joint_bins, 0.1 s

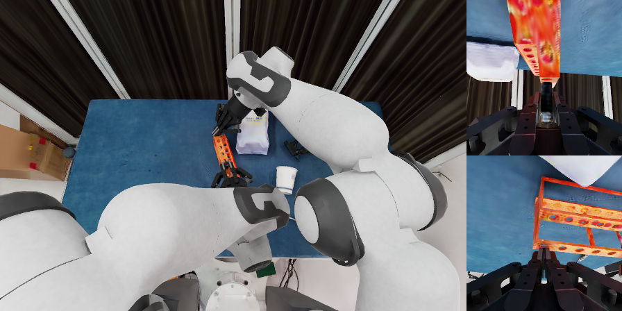R joints 11 46 9 -82 37 110 10, 589 99 110, -38 56 -73, -83 -56 0, 1. L joints -19 15 -23 -149 112 116 -26, 460 54 117, 87 30 -39, -34 94 -2, 14. Camera 183 15 879, 38 3 -92, 8 -100 0

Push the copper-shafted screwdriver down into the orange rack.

128 128 128 128 128 128 128 0 128 128 128 128 128 128 128 1
